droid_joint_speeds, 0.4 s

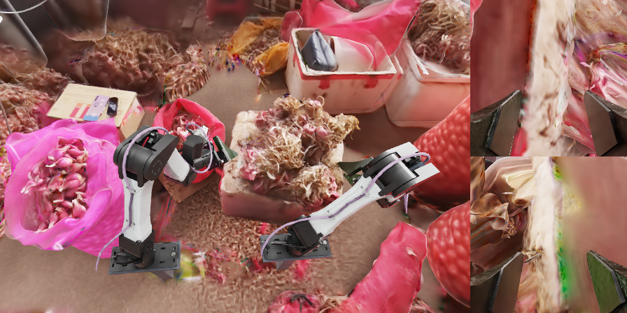R joints -68 131 54 14 -70 2, 274 -480 292, 93 21 -30, -17 -50 -85, 75. L joints -29 121 39 54 15 -48, 354 -41 310, 62 -64 -46, -13 -66 74, 72. Camera -185 -41 1190, 52 -3 -85, -7 -100 -1

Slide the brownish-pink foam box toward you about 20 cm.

[-0.16, -0.35, 0.39, -1.23, -0.04, -0.50, 0.15, 0.23, -0.75, -0.01, -0.75, 0.24, 0.11, 0.18]
